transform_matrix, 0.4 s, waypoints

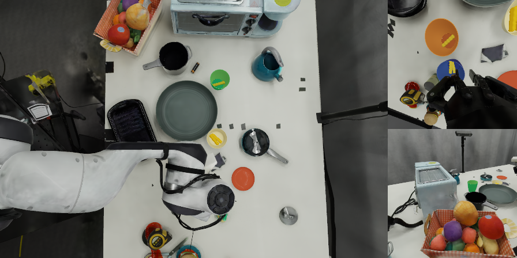R 633 -330 68, -13 -2 -99, 99 3 -13, 37. Camera 657 -183 938, 3 7 -100, 95 -32 0
matrix: -0.036 0.991 -0.132 0.633 0.999 0.033 -0.019 -0.330 -0.014 -0.133 -0.991 0.068; gripper: 0.037

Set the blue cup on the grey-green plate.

matrix: -0.035 0.990 -0.137 0.631 0.999 0.034 -0.011 -0.329 -0.006 -0.137 -0.991 0.069; gripper: 0.036
